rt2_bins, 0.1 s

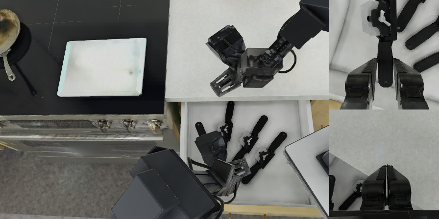R 329 -217 81, 51 -7 -86, 8 -99 13, 0. L 132 -71 -59, 29 -5 -96, -12 -99 1, 24. Camera 2 3 850, 39 -2 -92, -42 -90 -16

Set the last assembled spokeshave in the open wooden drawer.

0 128 128 128 128 128 128 255 128 128 123 128 128 128 210
